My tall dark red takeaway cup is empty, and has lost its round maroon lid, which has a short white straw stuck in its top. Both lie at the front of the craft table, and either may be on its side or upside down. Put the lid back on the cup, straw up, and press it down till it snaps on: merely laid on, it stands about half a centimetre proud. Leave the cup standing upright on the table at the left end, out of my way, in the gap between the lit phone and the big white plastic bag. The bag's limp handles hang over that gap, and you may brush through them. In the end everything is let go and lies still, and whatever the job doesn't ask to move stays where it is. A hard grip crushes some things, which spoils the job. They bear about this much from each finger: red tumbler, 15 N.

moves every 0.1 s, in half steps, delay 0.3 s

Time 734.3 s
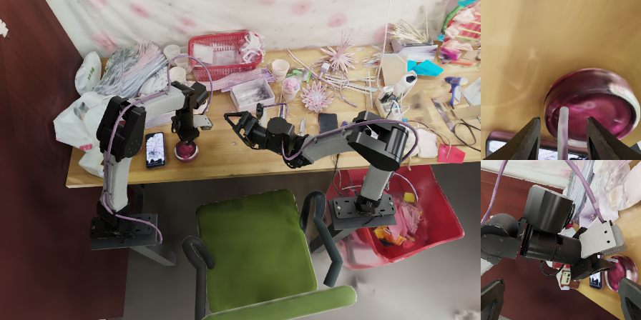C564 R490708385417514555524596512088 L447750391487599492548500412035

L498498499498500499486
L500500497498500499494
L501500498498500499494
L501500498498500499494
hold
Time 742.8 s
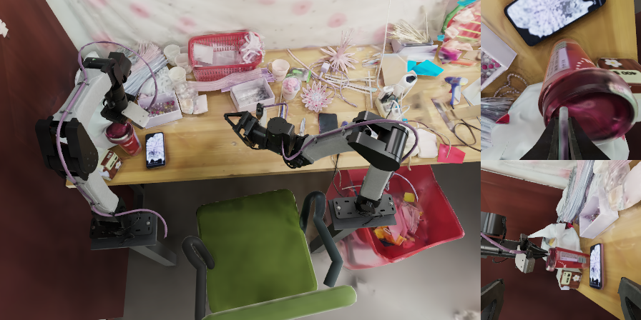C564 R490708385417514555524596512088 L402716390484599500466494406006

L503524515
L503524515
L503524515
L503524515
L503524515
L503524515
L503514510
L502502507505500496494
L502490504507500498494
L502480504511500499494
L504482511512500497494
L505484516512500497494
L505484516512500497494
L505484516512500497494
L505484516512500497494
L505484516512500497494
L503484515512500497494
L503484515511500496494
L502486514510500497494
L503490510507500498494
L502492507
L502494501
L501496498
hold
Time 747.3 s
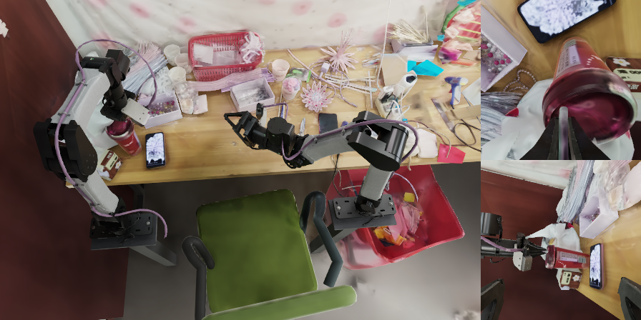C564 R490708385417514555524596512088 L403714392485599504466499406006

L500530503490500500494
L500530503492500501494
L502528504492500501494
L502528504493500499494
L502528504493500499494
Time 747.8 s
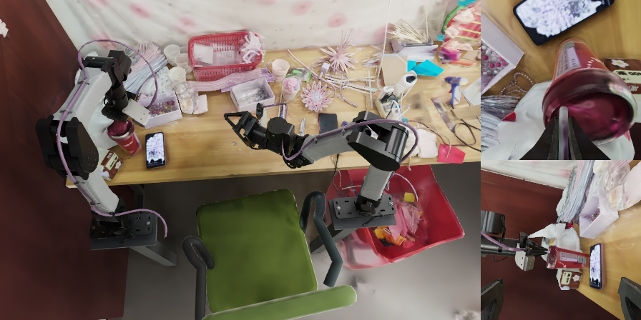C564 R490708385417514555524596512088 L403716392484599502466496406006

L502528504493500499494
L502524504494500501494
L502518504
L502512501
L502512501
L502512501
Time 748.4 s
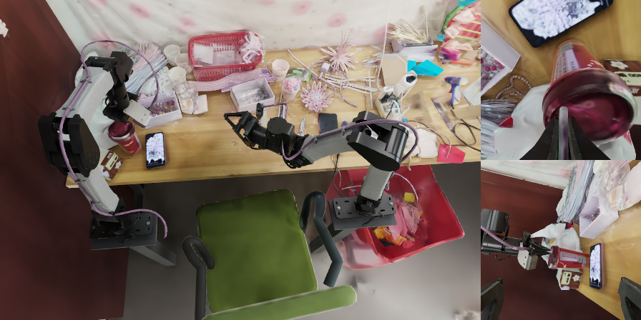C564 R490708385417514555524596512088 L403718392484599499466493406006

L501512498
L501512498
L501510498
L501510498
L501510498
L501512498
L501512498
L500516500496500499494
L500520500494500501494
L500520500494500501494
L503520500
L500520500
L500520500
L501512498497500500494
L501506498500500500494
L501498498503500500494
L500490497504500498494
L501486496507500498494
L501480496508500499494
L502480497508502499494
L502480497508500499494
L501480498508500499494
L500480497508500499494
L500480497508500499494
L500480497508500499494
L500482500507500498494
L500484497
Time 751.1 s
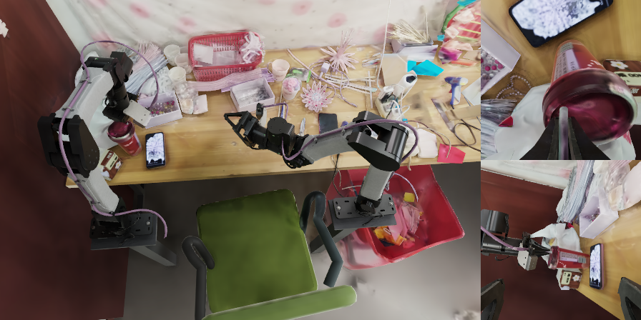C564 R490708385417514555524596512089 L403718392484599500466494406006

L498484496
L498488496
L496492495
L496496495
L498496496
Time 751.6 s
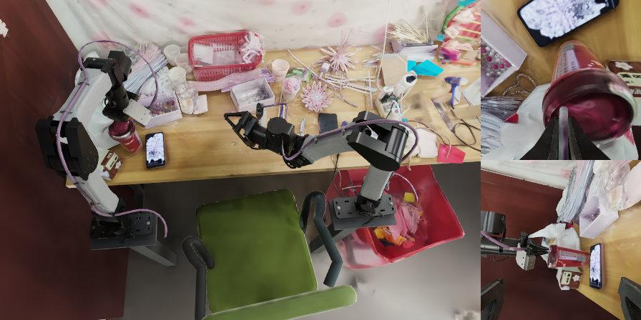C564 R490708385417514555524596512089 L403716393486599503466498406006

L498496496
L498496499
L499496502
L500496503
L499496504
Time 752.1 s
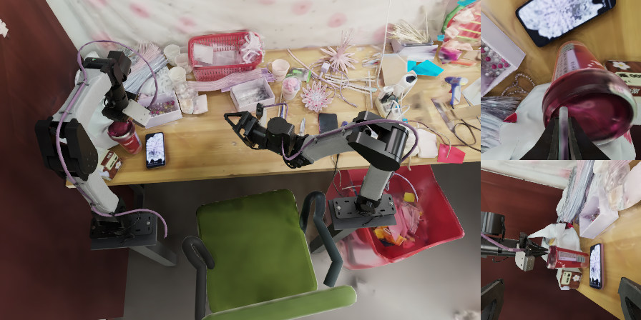C564 R490708385417514555524596512089 L403716392486599503466498406006

hold
hold
hold
hold
hold
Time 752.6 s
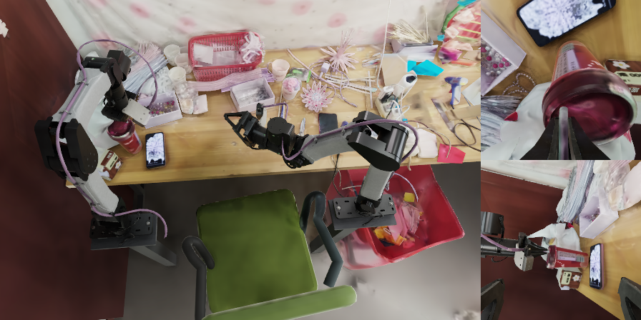C564 R490708385417514555524596512089 L403715392486599503466498406006

L500508500
L502512501496500502494
L502518501494500501494
L500524503492500501494
L499522502493500502494
L499522502493500502494
L499518502494500501494
L499518502494500501494
L499518502494500501494
L499516502
L499512502
L499506502
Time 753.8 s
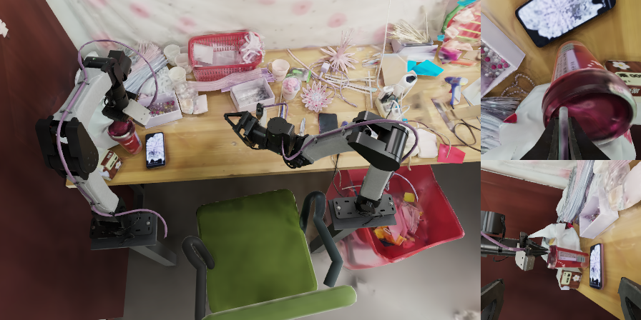C564 R490708385417514555524596512089 L403716392486599502466497406006

L500504500
L502504501
L502504501
L500504500
hold
L500504500
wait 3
L500504500500500500540
L500504500500500500540
L500502500499500502540
L500496497499500502540
L500496497499500502538
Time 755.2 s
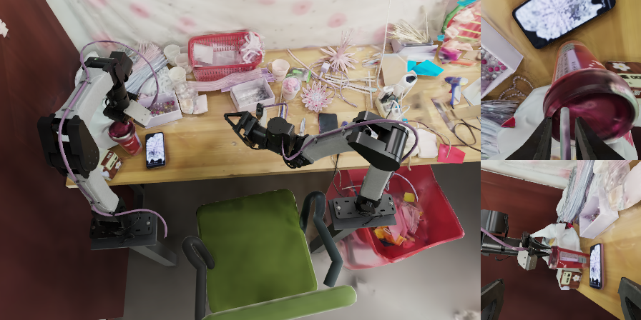C564 R490708385417514555524596512089 L403718392485599500466495406031

L500494497500500500519
L500494497
L500494497
L500494497
L500494497
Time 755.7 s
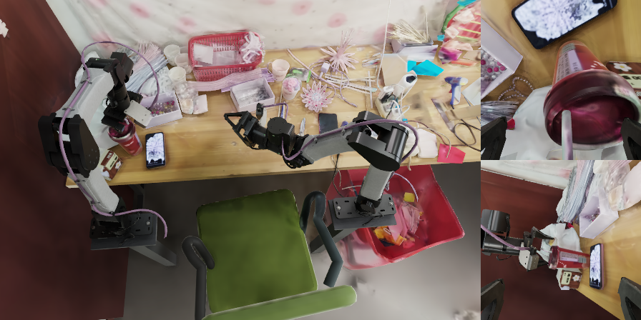C564 R490708385417514555524596512089 L403719393485599500466495406089

L502486497503500500500
L504478498506502499500
L515460494514506498500
L526440492522510497500
L552428485526518495500
L570428478528526494500
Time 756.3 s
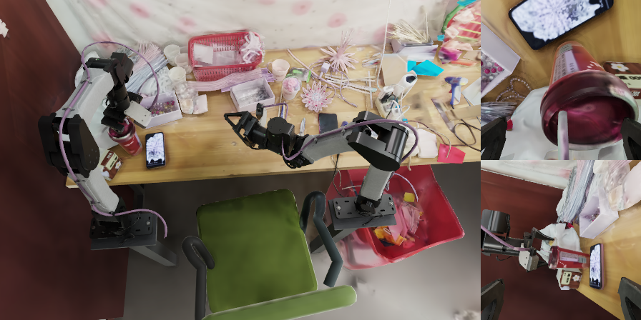C564 R490708385417514555524596512089 L403719392485599499466494406089

L571446477519526495500
L559464480514522495500
L542480485510516497500
L533484490508512496500
L527484491508510496500
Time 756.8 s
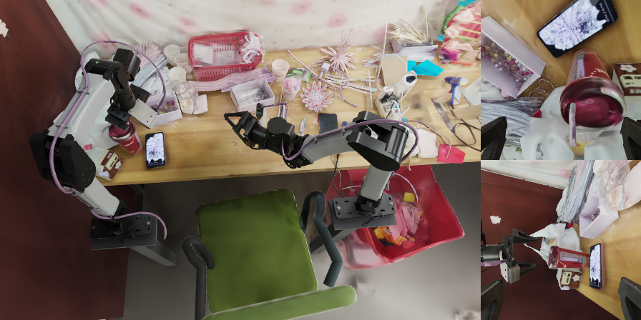C564 R490708385417514555524596512089 L414707389489598516453509412089

L522486492507508498500
L521486493507508498500
L521486493507508498500
L519486495508508496500
L519484495508506496500
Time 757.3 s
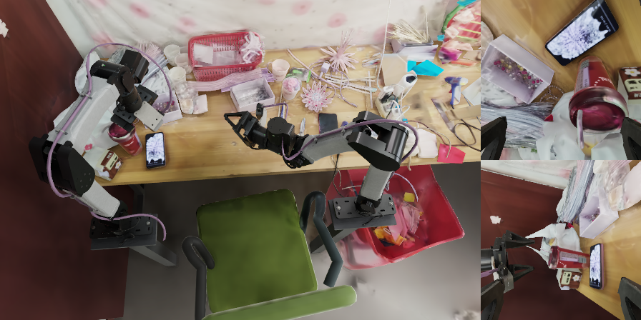C564 R490708385417514555524596512089 L420704387491598519447511416089

L515484497508506496500
L511488499507504498500
L508490499507502498500
L506490499507502498500
L504490501507502498500
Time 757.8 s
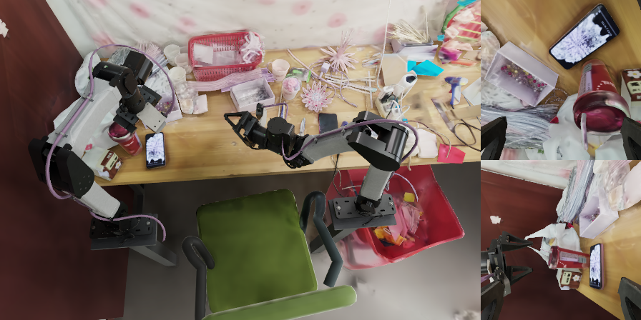C564 R490708385417514555524596512089 L423703386492598520443512418089

L504490501507500498500
L504494501
L503498502
hold
hold
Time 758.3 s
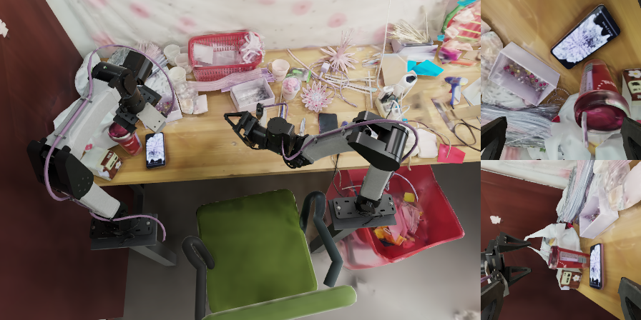C564 R490708385417514555524596512089 L423702386492597522443514419089

hold
hold
hold
hold
hold
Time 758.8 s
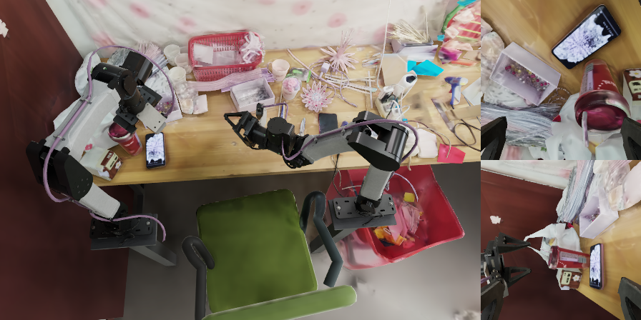C564 R490708385417514555524596512089 L423702386493597523443514419089

hold
hold
hold
hold
hold
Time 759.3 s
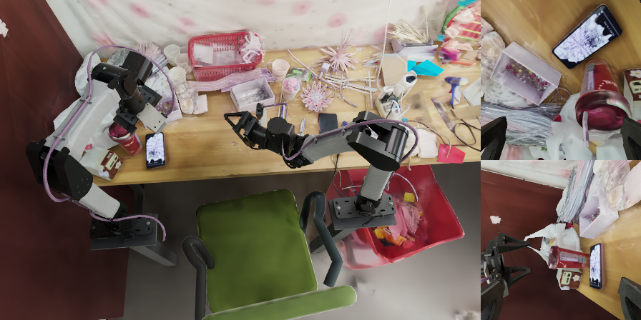C564 R490708385417514555524596512089 L423702386493597523443515419089

hold
hold
hold
hold
hold
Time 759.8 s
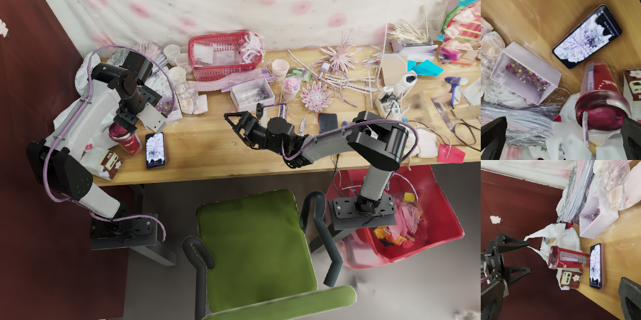C564 R490708385417514555524596512089 L423702386493597523443515419089

done
